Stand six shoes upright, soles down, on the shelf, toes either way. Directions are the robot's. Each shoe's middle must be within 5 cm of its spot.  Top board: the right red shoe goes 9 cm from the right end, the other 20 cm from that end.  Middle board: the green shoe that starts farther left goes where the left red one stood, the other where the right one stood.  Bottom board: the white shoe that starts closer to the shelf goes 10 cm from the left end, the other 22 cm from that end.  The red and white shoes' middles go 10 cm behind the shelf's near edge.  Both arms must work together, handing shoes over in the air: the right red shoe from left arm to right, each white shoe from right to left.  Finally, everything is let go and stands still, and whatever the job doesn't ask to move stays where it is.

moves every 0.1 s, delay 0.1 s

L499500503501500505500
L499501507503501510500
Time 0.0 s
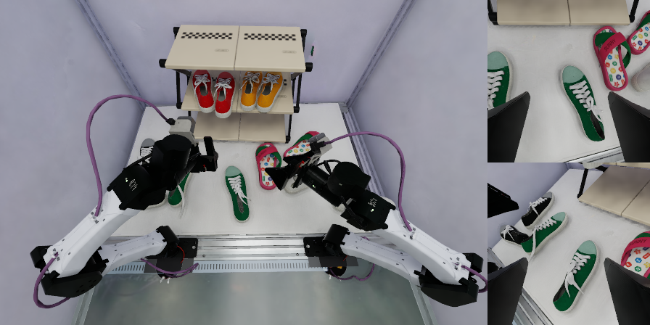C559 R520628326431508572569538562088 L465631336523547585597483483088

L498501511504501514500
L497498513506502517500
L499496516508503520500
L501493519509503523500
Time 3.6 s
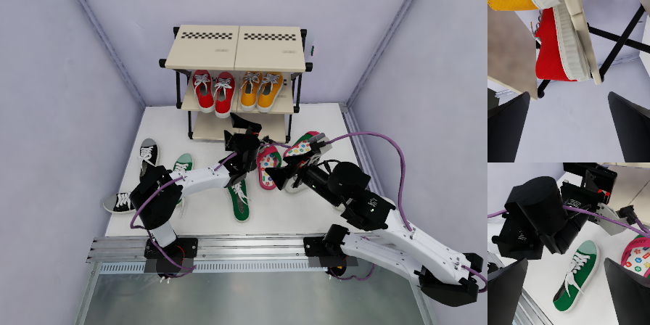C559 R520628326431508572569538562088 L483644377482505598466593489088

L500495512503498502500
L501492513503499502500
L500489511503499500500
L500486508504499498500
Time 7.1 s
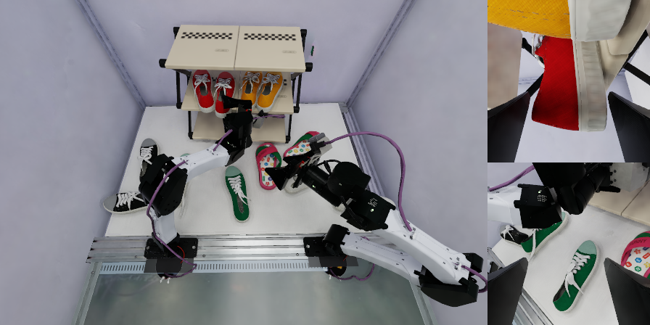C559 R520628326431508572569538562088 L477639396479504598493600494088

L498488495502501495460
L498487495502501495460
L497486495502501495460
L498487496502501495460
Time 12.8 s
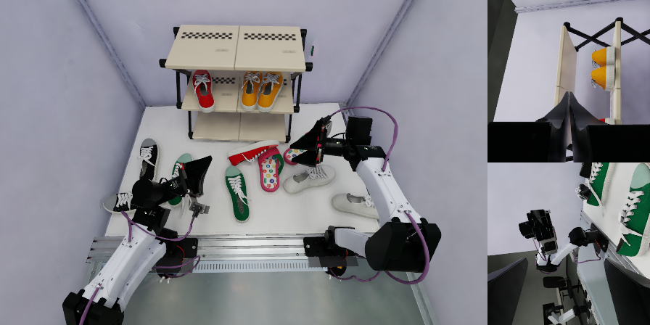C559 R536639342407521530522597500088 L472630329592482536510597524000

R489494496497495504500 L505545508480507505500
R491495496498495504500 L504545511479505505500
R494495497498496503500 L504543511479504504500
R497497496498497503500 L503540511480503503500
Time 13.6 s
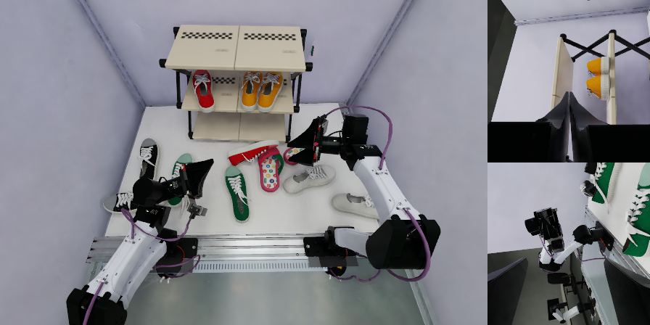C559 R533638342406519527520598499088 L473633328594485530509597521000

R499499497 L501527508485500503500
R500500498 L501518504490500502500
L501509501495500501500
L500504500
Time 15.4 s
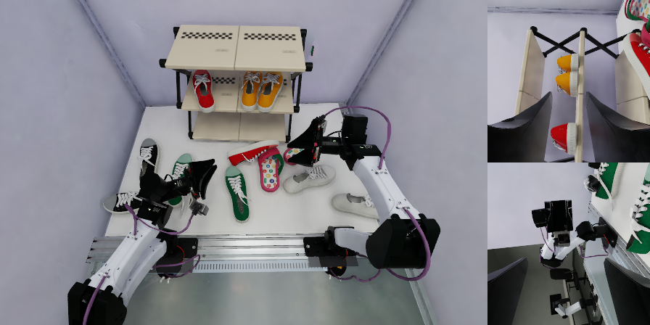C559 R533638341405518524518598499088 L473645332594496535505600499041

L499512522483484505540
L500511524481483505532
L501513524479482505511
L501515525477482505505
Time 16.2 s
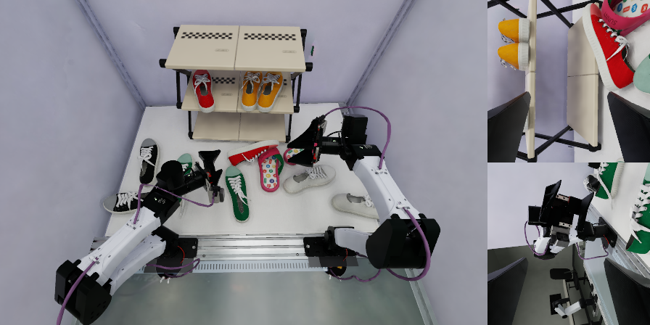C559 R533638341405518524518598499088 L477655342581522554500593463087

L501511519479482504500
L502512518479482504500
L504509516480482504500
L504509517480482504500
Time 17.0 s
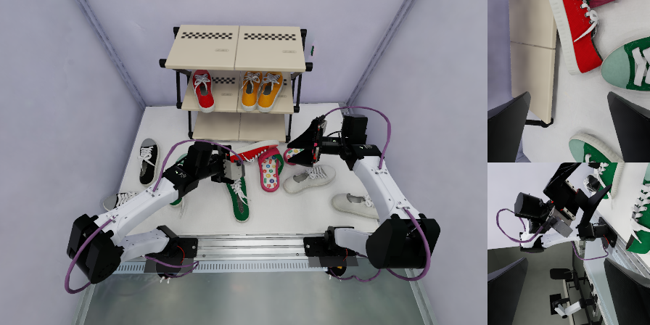C559 R533638341405518524518598499088 L480667352558557558506568427087

L511512518482485503500
L513513520482485503500
L514513520485487503500
L514512517488489502500
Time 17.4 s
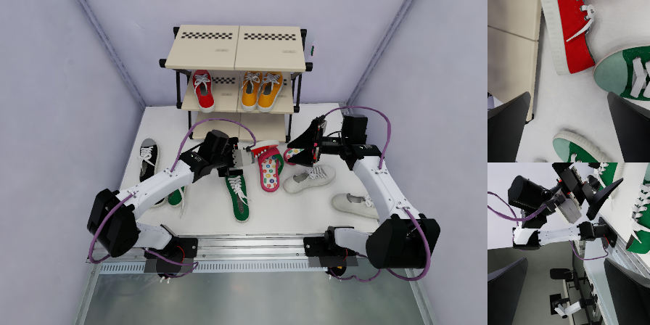C559 R533638341405518524518598499088 L484674359546572552515552416087

L511510513491491501500
L510505510494493500500
L510502509496495500500
L509499508498497499500
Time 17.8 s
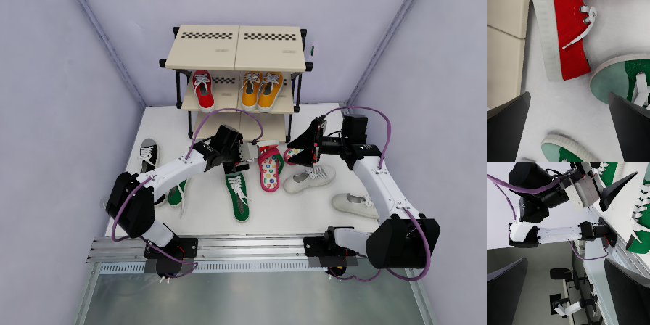C559 R533638341405518524518598499088 L486679362540578549521544413087

L509499508
L509498507499498499500
L510498509
L511497510500499499500
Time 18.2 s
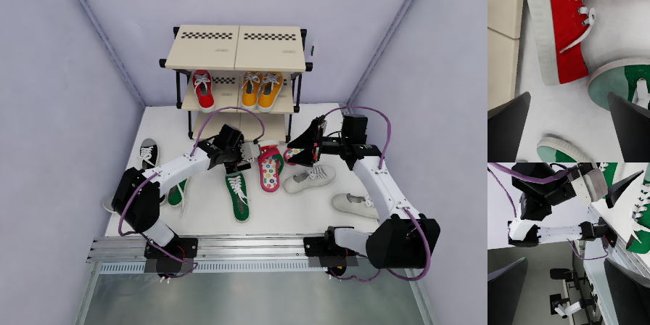C559 R533638341405518524518598499088 L487682363538580547522542412087

L510496508
L508494507
L507491505
L507490505
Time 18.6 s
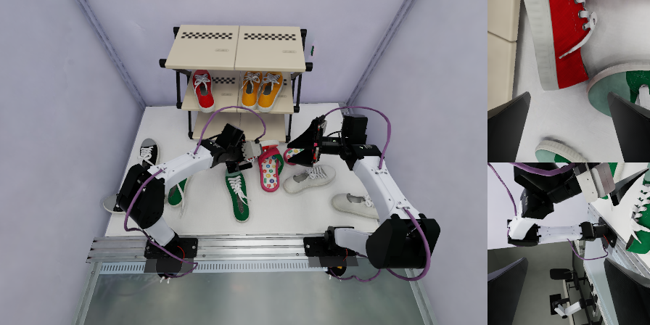C559 R533638341405518524518598499088 L488684364538580546522541411087

L507490505
L507490505
L506491505
L504495502
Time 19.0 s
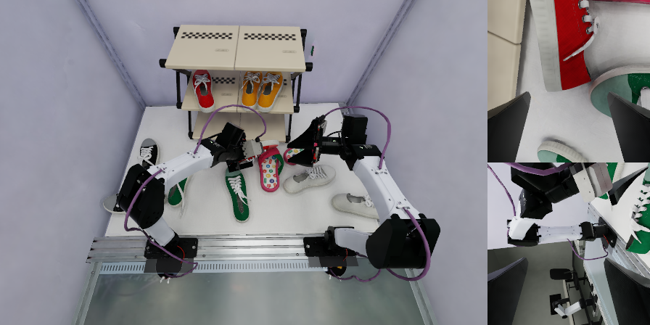C559 R533638341405518524518598499088 L489681365539579548523542412087

hold
hold
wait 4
L504509507499501497500
L508516513500502493500
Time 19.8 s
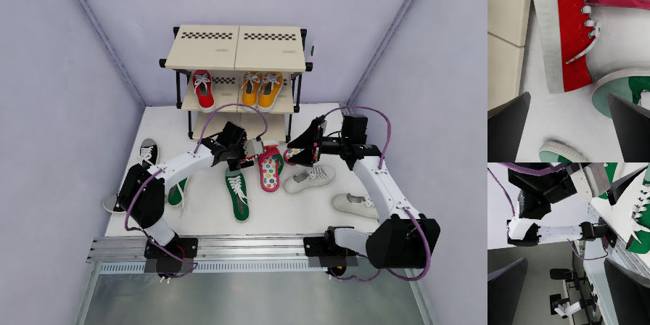C559 R533638341405518524518598499088 L490681365539579548523542412087

L510526518499502493500
L511530519499502493500
L506523514499502494500
L507521512500502496500
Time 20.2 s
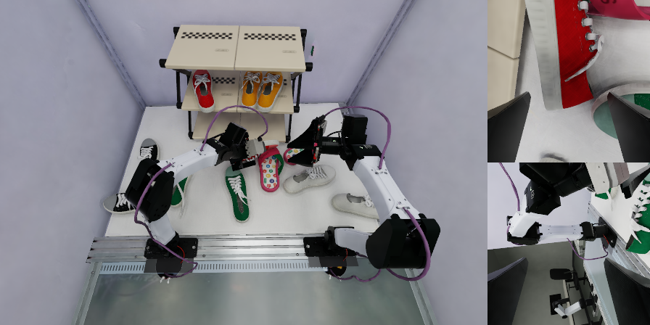C559 R533638341405518524518598499088 L493690370541579546523539411087

L509517510500502496500
L510517511500502497500
L508514508500502497500
L509508509501501496500
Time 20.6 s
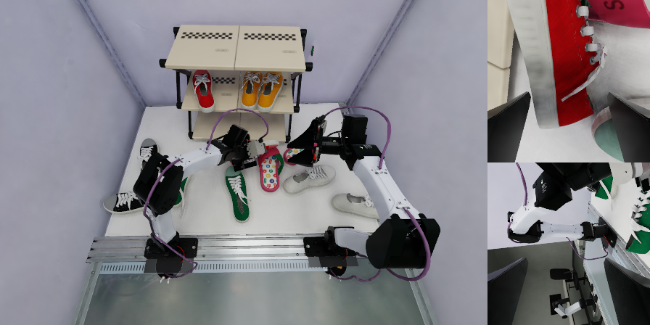C559 R533638341405518524518598499088 L494696371541580544523538410087

L510501510502501495500
L510502510502501496500
L509502509502502496500
L509502508501502496500
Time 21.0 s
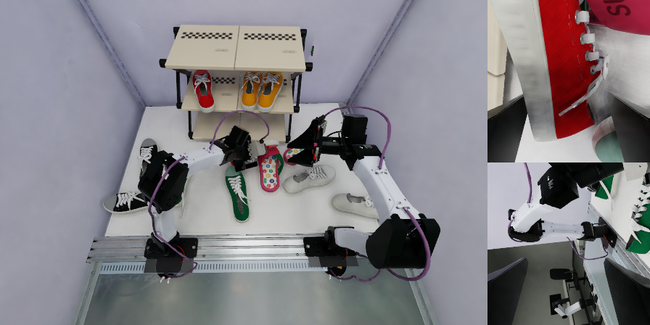C559 R533638341405518524518598499088 L495698373541580544523538410087

L509501507501502496500
L510502508501502496500
L509501506501502497500
L508499505502502497500
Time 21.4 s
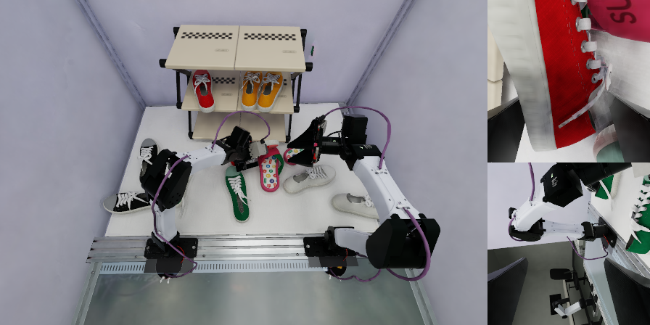C559 R533638341405518524518598499088 L496700374541580544523538410087

L507497504502501496500
L506495504502501496460
L505496504502501496460
L504497502500502497460
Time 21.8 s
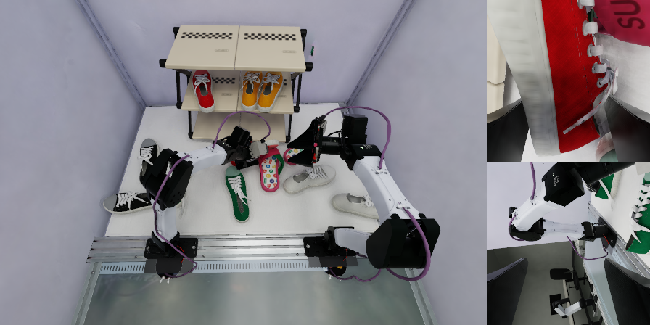C559 R533638341405518524518598499088 L497700375541579546524539411070

L504500498499502498460
L504500498499502498460
L504500497499502498460
L503500498
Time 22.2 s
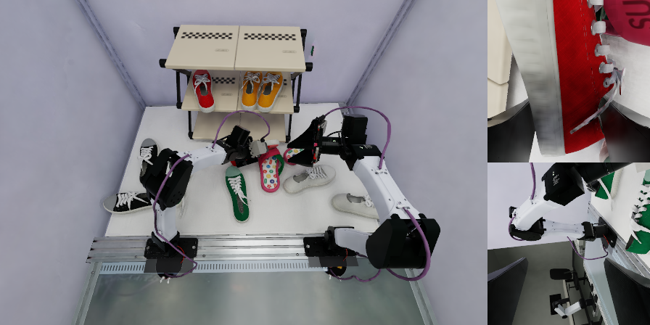C559 R533638341405518524518598499088 L497700376542578546524539411063

L503500498
L502500498
hold
hold
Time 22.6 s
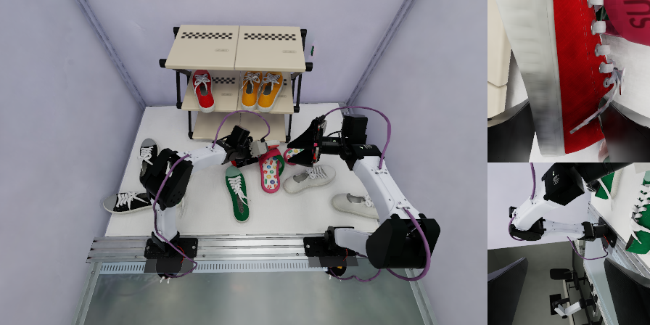C559 R533638341405518524518598499088 L497700375543578545524538411063

hold
L497491498498501501490
L493482495497501502490
L490471495497501502490
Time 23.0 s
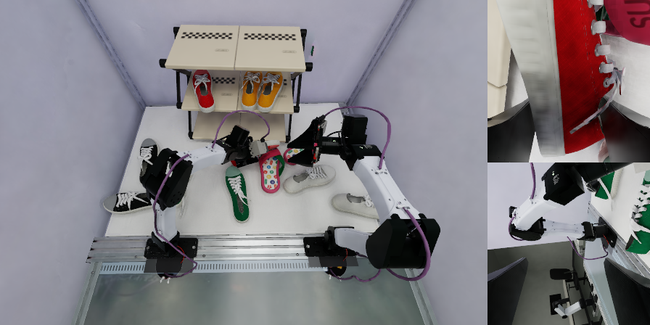C559 R533638341405518524518598499088 L497700375544578544523538410063

L488460494498501502490
L486450495
L484441497501499500490
L483436496501495497490
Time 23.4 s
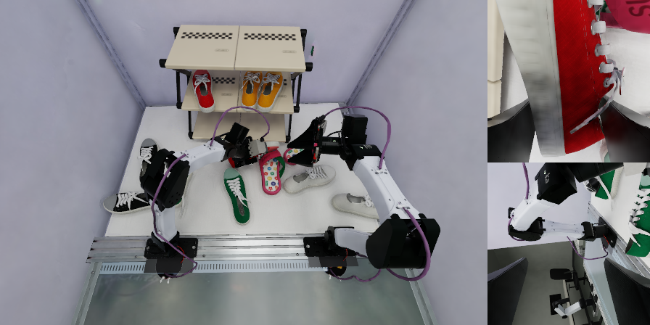C559 R533638341405518524518598499088 L495696371542583536520530407063

L485432496502493494490
L484429489500488490490
L483429484498485488490
L482434480496481486490
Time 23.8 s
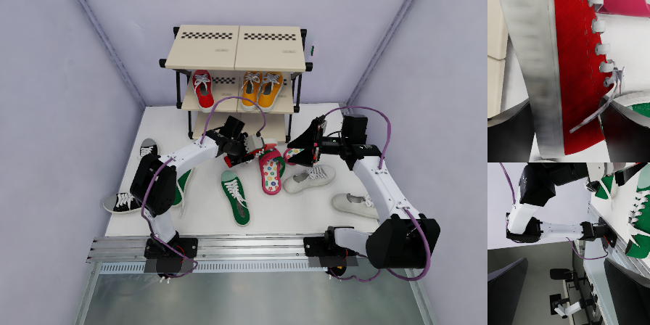C559 R533638341405518524518598499088 L491684366545583534527523407063

L481440477495479484490
L482449476493478484490
L481460475492478484490
L480473474489478485490
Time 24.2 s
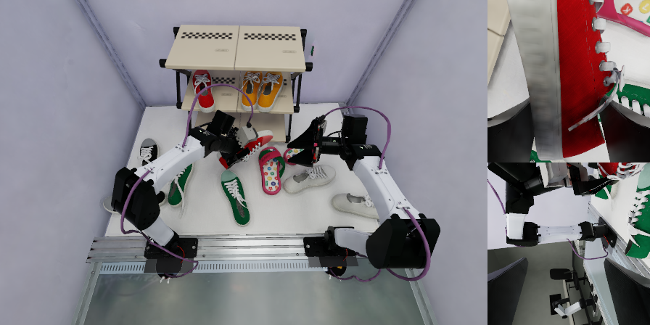C559 R533638341405518524518598499088 L488672359550579535543512410063

L480481474488478486490
L481483476488478486490
L483482478489478485490
L484481480490478485490
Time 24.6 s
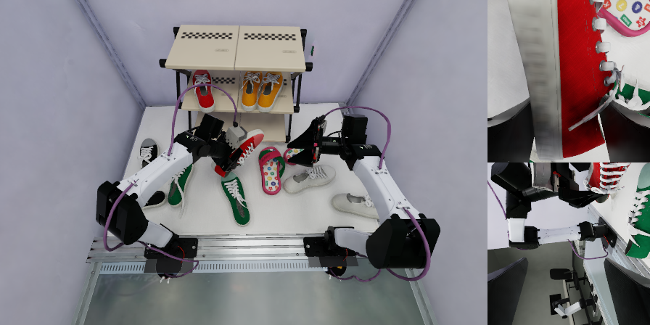C559 R533638341405518524518598499088 L483669348554578531561490421063

L485482481490479485490
L485483482490479485490
L485485482489479485490
L485487481489479485490
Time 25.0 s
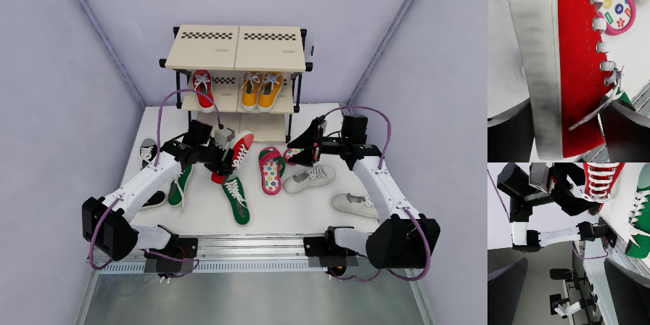C559 R533638341405518524518598499088 L480668341558575531571473435063

L486487481489479485490
L487488481489479485490
L488488482489480485490
L487490483489480485490
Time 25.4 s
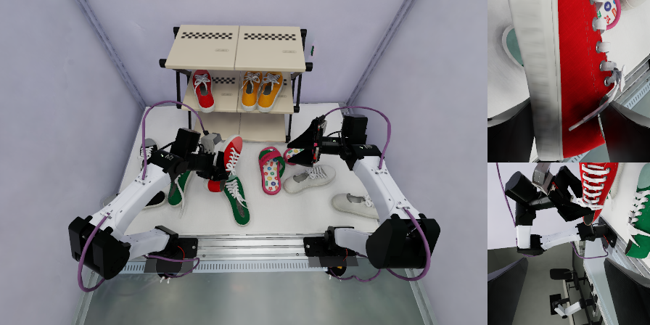C559 R533638341405518524518598499088 L476667333562572531576454454063

L487491483488480486490
L487493483489480486490
L487495482489481487490
L487499482490481487490
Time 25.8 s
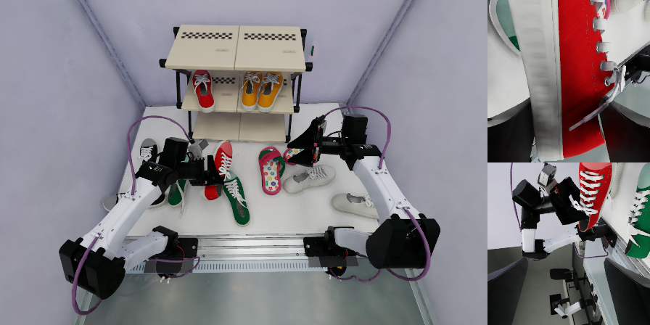C559 R533638341405518524518598499088 L472666326565568533576439476063

L487502483490482487490
L487506486491483489490
L489508489493485490490
L491508492495488492490
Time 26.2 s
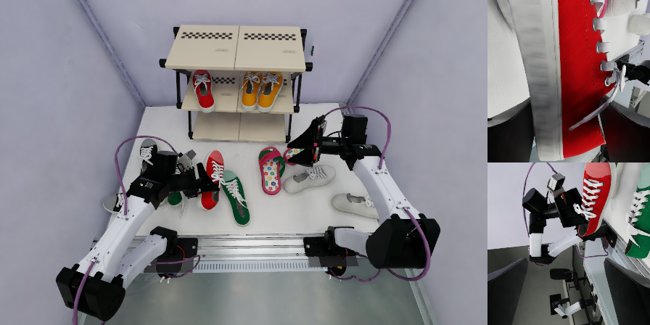C559 R533638341405518524518598499088 L467670319567564536569428499063

L494504497498492495490
L496502502501494497490
L497502504502496498490
L497504504502496498490
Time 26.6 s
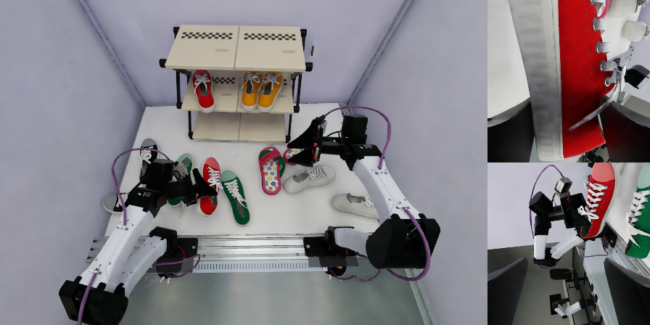C559 R533638341405518524518598499088 L466672316568564536566425508063

L496504505503496499490
L496502507505496499490
L497501508506496499490
L497501508506496499490
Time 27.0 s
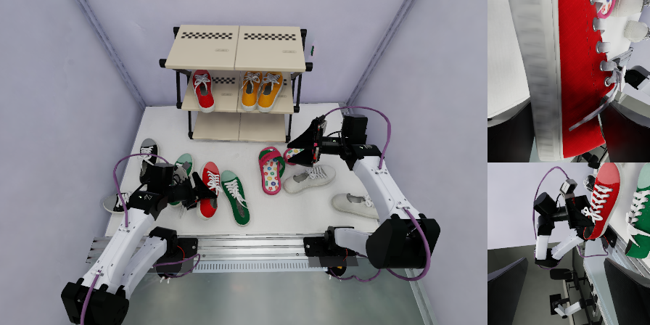C559 R533638341405518524518598499088 L466676314568564535565425512063

L497499509506497499490
L497496510506498500490
L498494511506498500490
L498494511507499500490
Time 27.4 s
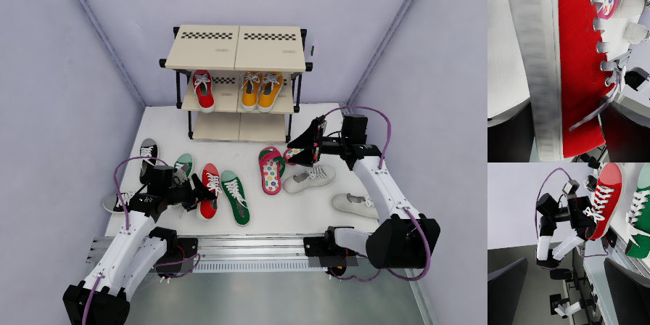C559 R533638341405518524518598499088 L465677314568564536564424514063

L498494511507499500490
L498494511507499501490
L498495509506499501490
L499496507505499501490
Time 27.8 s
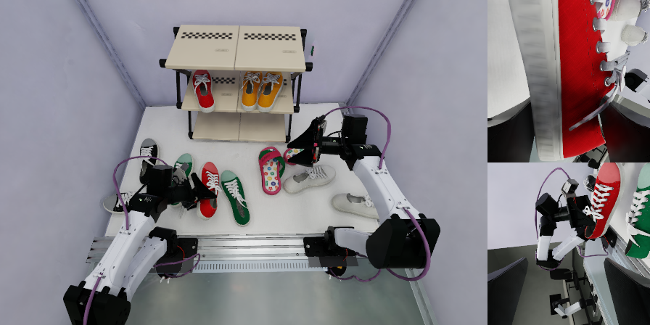C559 R533638341405518524518598499088 L465676315568562538563423513063

L499497505504499501490
L498498504503499501490
L498499502
L498500501
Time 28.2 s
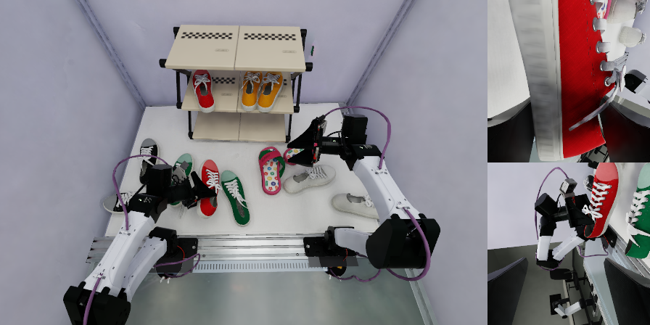C559 R533638341405518524518598499088 L465676316569561540562423510063

L498501501
L498501501
hold
hold
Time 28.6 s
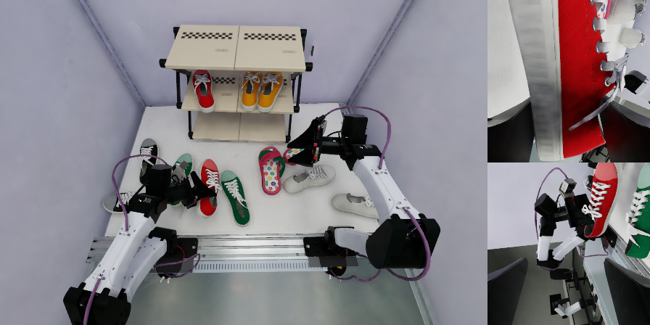C559 R533638341405518524518598499088 L465675316568561541563423510063

hold
hold
hold
L498509501501497501490
L497517502502494501490
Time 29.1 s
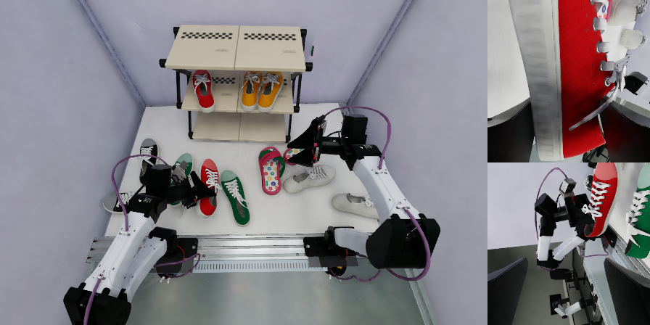C559 R533638341405518524518598499088 L465676317568561541563423510063

L495526500502492502490
L496531498501491501490
L497531497500492501490
L498529496500493500490
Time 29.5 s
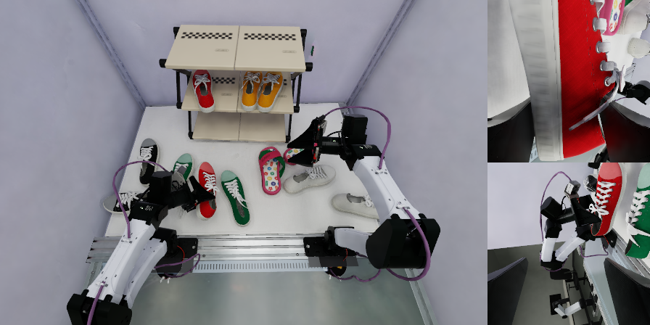C559 R533638341405518524518598499088 L463684316563562548565425512063

L499524498500494500490
L499519500501494499490
L500516500501495499490
L501515498501497499490
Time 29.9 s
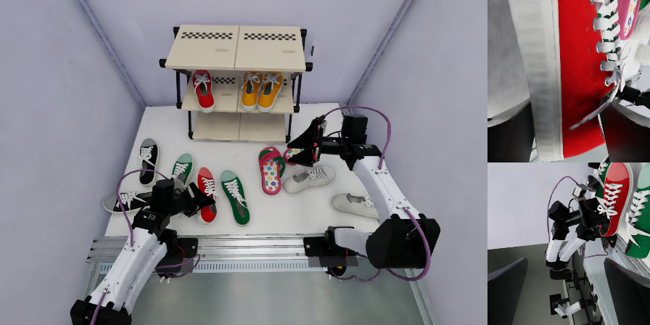C559 R533638341405518524518598499088 L462691314560561551565425514063

L501511498
L502507499
L502503501499498499526
L502503501500498499526
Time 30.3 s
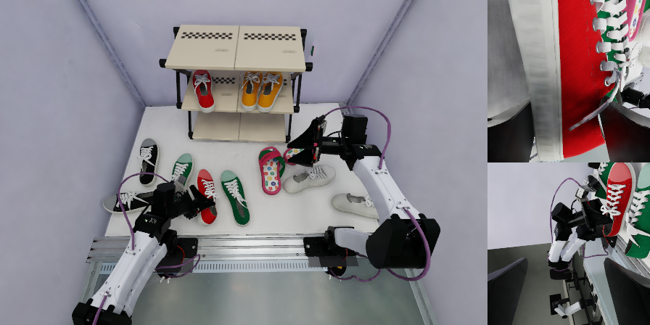C559 R533638341405518524518598499088 L462693314559562552565425514063

L502502501500499499524
L501506499
L500508498496498500500
L500508497496499500500
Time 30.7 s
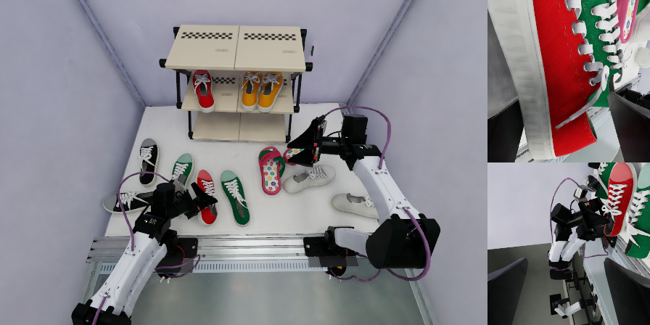C559 R533638341405518524518598499088 L462691315560559554564424512088

L499507497496499500500
L495503483495503501500
L490499469493507501500
L491499469493508501500
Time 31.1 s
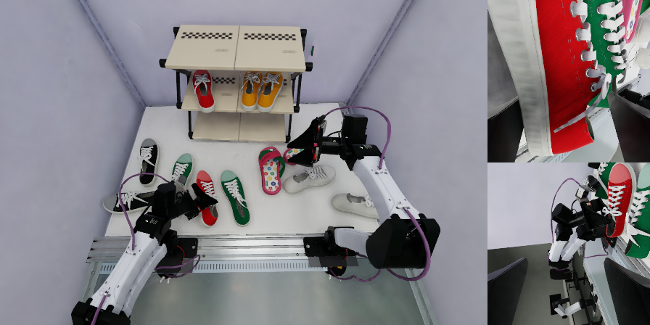C559 R533638341405518524518598499088 L461693313559561552564425515088

L491490469495509500500
L493480471498510499500
L491471473500509498500
L492467472502508498500
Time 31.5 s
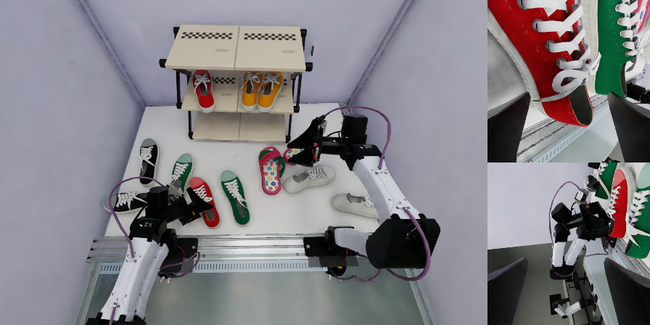C559 R533638341405518524518598499088 L456690309558563552565426516088

L491469479499503498500
L489469486497498499500
L494477489496499498500
L501486488496502497500
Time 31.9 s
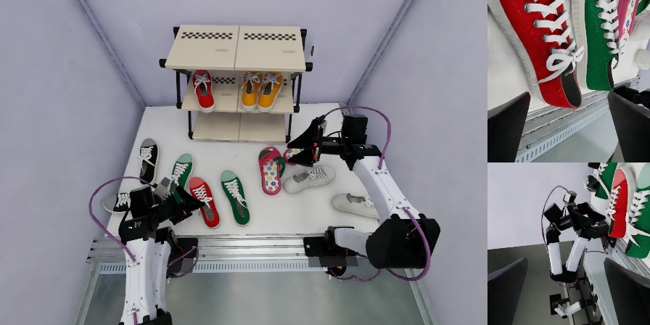C559 R533638341405518524518598499088 L451682309554563556566427518088

L508494485497506497500
L508496486498505496500
L508495489498504497500
L507494489499504496500
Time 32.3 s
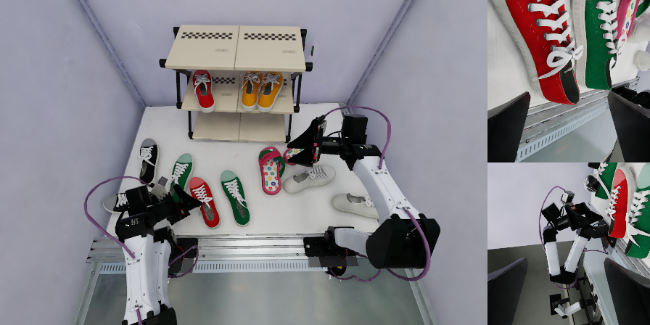C559 R533638341405518524518598499088 L450681308554564555566427520088

L506495491499504497500
L505495493499503498500
L503497496
L502499498
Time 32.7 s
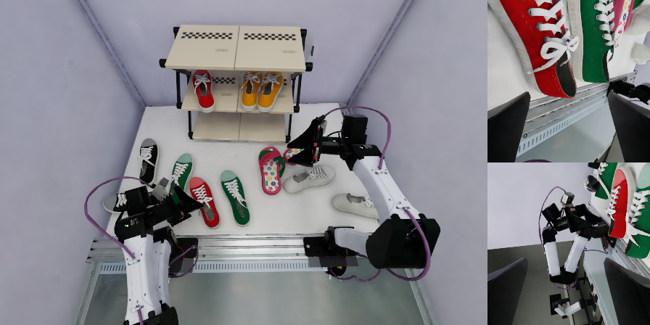C559 R533638341405518524518598499088 L451680306557563553565426518088

hold
hold
hold
hold
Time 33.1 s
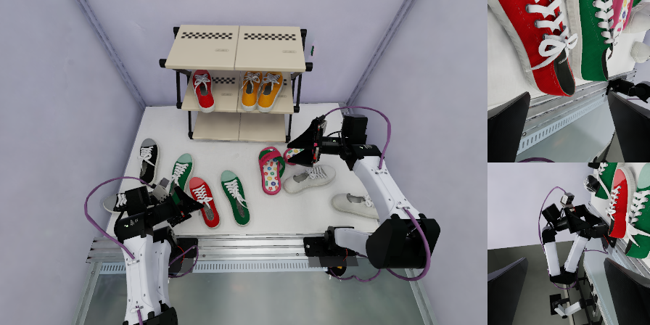C559 R533638341405518524518598499088 L452680305557563552565426518088

hold
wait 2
L499500501
L499500501
L499500501
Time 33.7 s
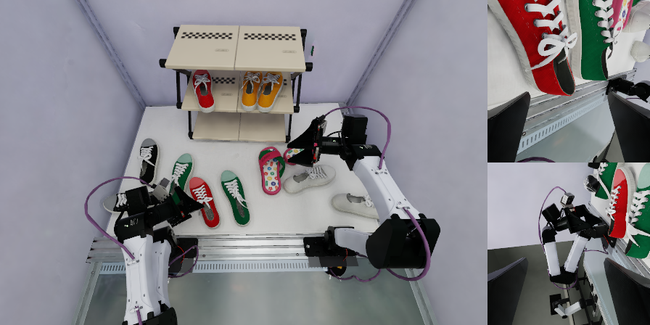C559 R533638341405518524518598499088 L452680305558563552565426518088

L499500501
L498500501
L499500501
L499500501
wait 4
L495497515500495501500
L490493529499491503500
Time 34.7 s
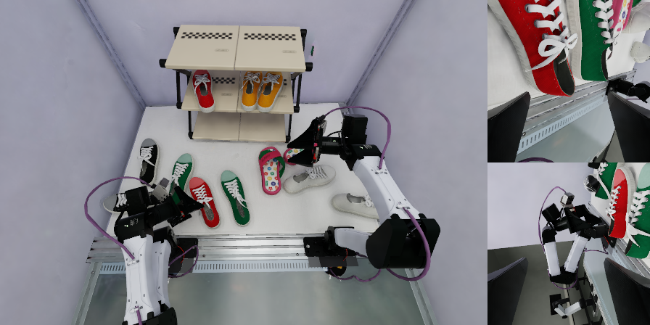C559 R533638341405518524518598499088 L452680306557563553565426519088

L490492532498490503500
L490488532495488508500
L490485528494487514500
L494481521495487519500
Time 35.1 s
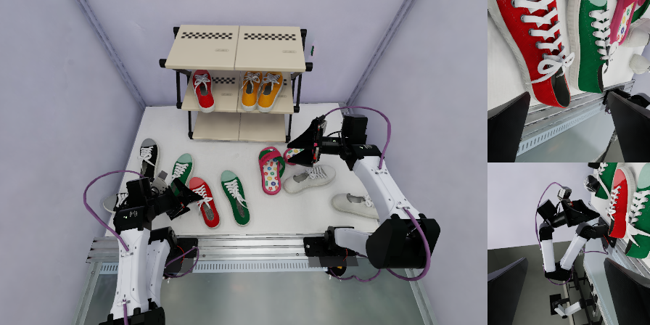C559 R533638341405518524518598499088 L450677312551567553567430524088

L494482517495485522500
L495490509495484523500
L494496505495482524500
L493504499494482525500
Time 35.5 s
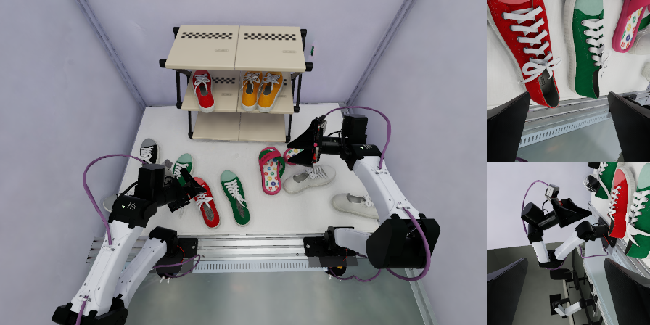C559 R533638341405518524518598499088 L454669316538576553578443526088

L493508496494482525500
L493511494495482525500
L493512493496483525500
L495514492497486525500
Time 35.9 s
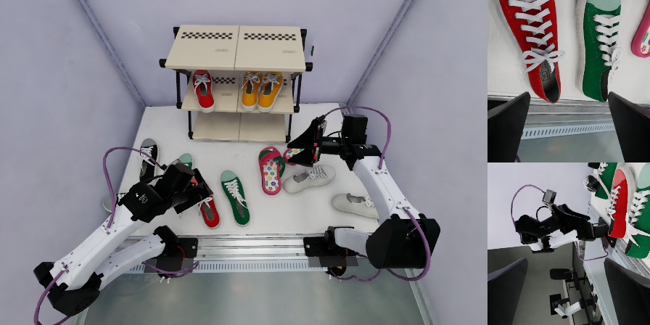C559 R533638341405518524518598499088 L459670312516586549587464534088

L496514492497487525500
L492510496499489519500
L490510498500490518500
L489510499501492516500
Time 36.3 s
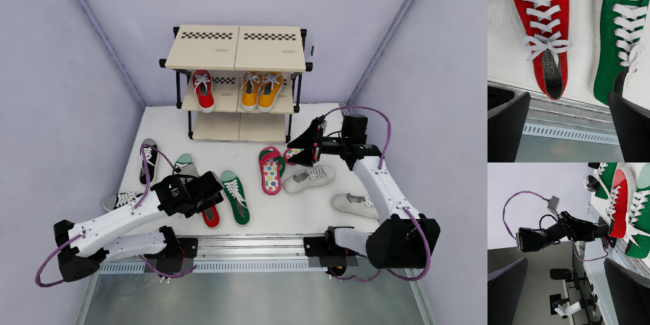C559 R533638341405518524518598499088 L463674310499590545590482539088

L491509498501494516500
L492509498501496513500
L488508500502496511500
L486507502502497510500
